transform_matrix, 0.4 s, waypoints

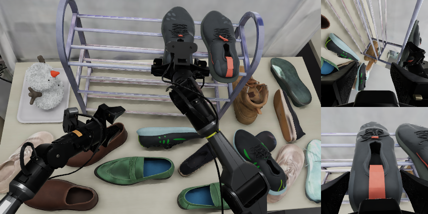R 474 -133 378, 83 -9 -55, -8 -100 4, 99. L 308 55 322, 60 -65 -47, 43 -24 87, 68. Camera -3 6 1046, 43 -10 -90, -5 -99 9
right matrix: 0.552 -0.081 0.830 0.474 -0.015 -0.996 -0.088 -0.133 0.834 0.036 -0.551 0.378; gripper: 0.099
left matrix: 0.679 0.426 0.598 0.308 0.722 -0.238 -0.650 0.055 -0.134 0.873 -0.469 0.322; gripper: 0.068

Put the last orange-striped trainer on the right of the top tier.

right matrix: 0.591 -0.105 0.800 0.466 -0.017 -0.993 -0.118 -0.138 0.807 0.056 -0.589 0.372; gripper: 0.100
left matrix: 0.674 0.429 0.601 0.308 0.726 -0.235 -0.646 0.055 -0.136 0.872 -0.470 0.321
